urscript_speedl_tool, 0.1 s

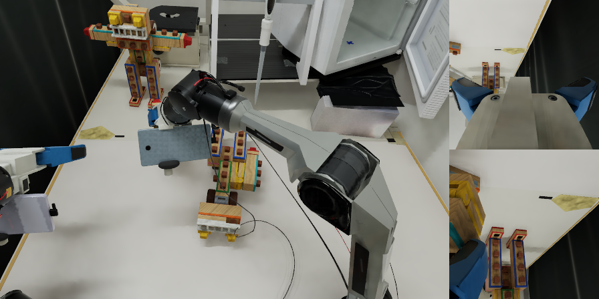R -128 538 559, -30 79 53, -94 -15 -31, 29. L -352 496 414, -17 64 75, -98 -7 -16, 47. Camera 705, 4 75 66, 100 -5 0

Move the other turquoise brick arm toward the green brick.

speedl(in_tool([0.081, 0.092, 0.077, 0.07, 0.15, -0.18]), a=5) # right
rq_move(255) # right
speedl(in_tool([0.000, 0.000, 0.000, 0.00, 0.00, 0.00]), a=5) # left
rq_move(170) # left
